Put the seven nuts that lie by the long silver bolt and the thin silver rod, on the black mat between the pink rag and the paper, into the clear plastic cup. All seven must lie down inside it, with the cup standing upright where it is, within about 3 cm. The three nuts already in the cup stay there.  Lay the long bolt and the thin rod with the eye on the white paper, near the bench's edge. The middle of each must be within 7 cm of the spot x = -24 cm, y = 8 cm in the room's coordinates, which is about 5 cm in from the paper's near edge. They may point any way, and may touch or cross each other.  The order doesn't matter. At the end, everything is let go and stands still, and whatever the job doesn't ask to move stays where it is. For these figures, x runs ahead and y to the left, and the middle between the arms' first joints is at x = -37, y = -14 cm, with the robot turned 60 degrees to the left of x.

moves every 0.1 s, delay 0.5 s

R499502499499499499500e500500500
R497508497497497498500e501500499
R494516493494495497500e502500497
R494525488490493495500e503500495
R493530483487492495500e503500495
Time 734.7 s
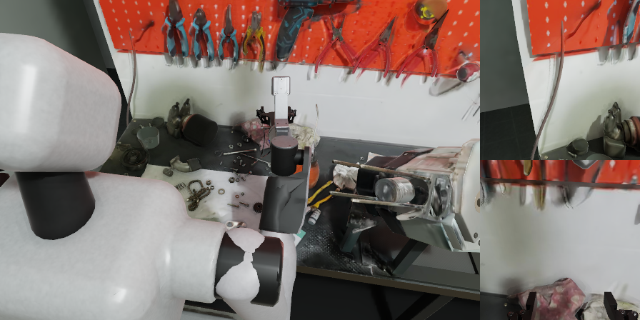C546 R526639436501527596600500499071e516663305 L387636431538527588591502460070e375662305

R494533479485492496500e503500494
R495535475484493497500e503500493
R498535473484494498500e504500492
R498532472485495500500e504500492
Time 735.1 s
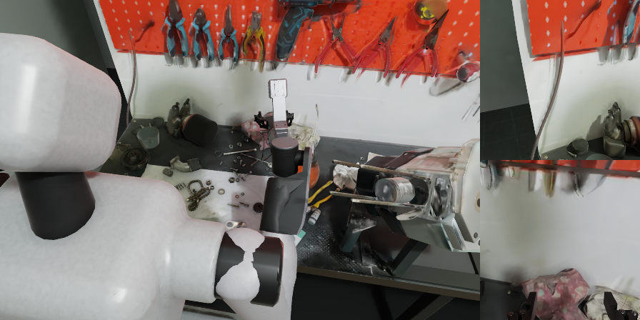C546 R524644434496534594600496505071e516663304 L387636431538527588591502460070e375662305

R499527473486497501500e503500493
R500521476489498502500e502500494
R500514482492499502500e502500495
R501509489495500501500e502500497
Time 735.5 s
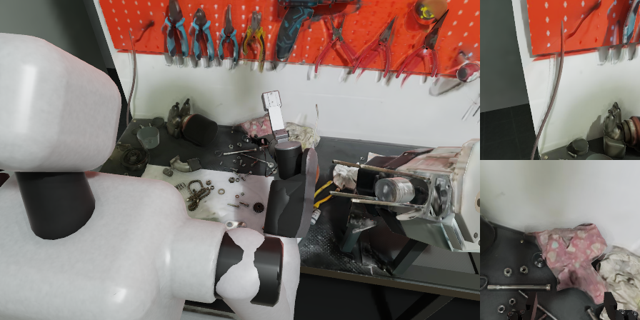C546 R521658425488554584598493518071e518663302 L387636431538527588591502460070e375662305

R501503496e501500499
R501501498
hold
hold
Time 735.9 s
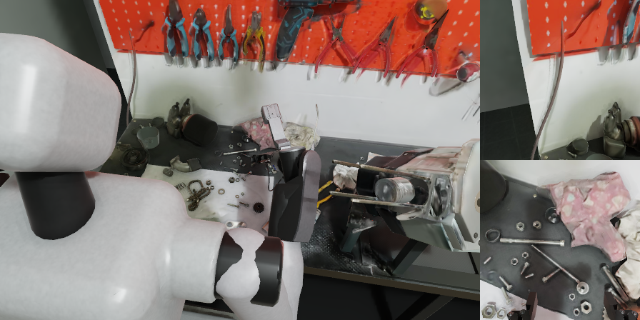C546 R520668415484568572597498523071e519663300 L387636431538527588591502460070e375662305

hold
hold
R503505503500500500460
R506510507500500500460
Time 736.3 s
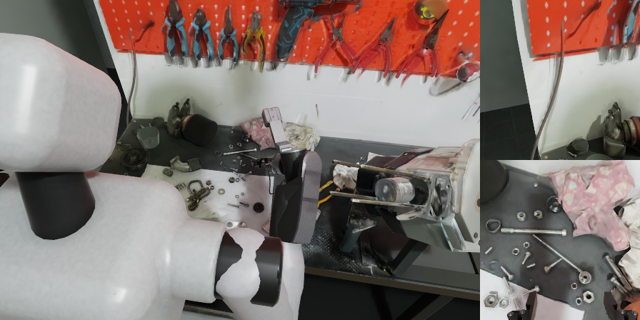C546 R521670413483570570597500524071e519663299 L387636431538527588591502460070e375662305

R510518513499501501468
R513522517500501501488
R511519514
R507514510
R503506506
R500502503
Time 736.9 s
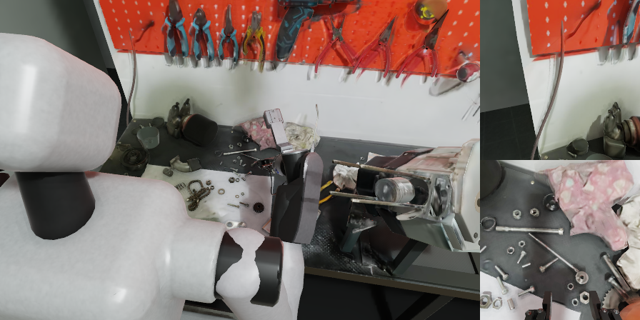C546 R522672415484570570597499524035e518664300 L387636431538527588591502460070e375662305

hold
hold
hold
R498505508499499500500
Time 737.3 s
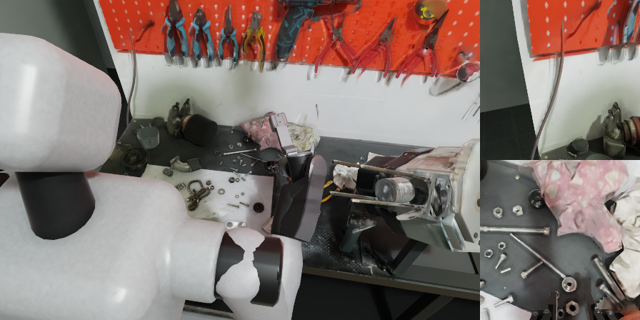C546 R526679420484570570597500523028e516664302 L387636431538527588591502460070e375662305

R497509513498498500500
R497509513498497500500
R499508510
R499508506
R498507504499499499500
R497507504
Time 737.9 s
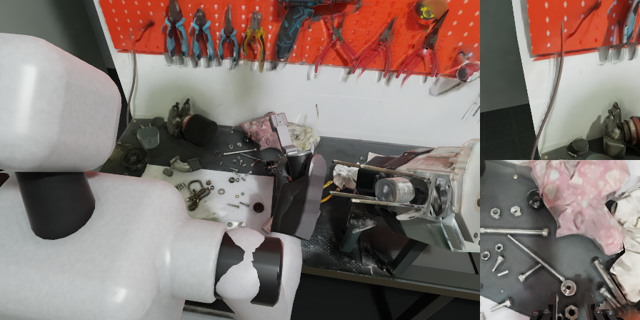C546 R526681422483570569597500524028e516663304 L387636431538527588591502460070e375662305

R498506504
R499507504
R498505503
R499504501
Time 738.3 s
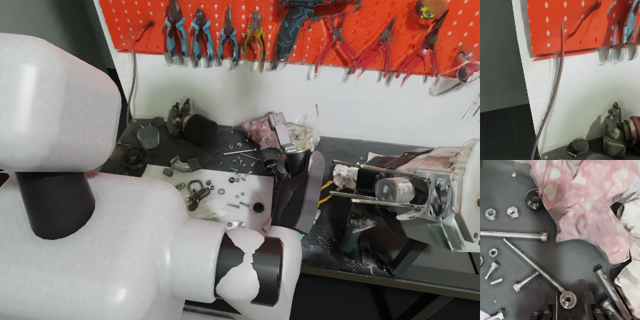C546 R525684425482571568597500526028e517663307 L387636431538527588591502460070e375662305

hold
hold
R499501500499500500473
R499501500499500500473
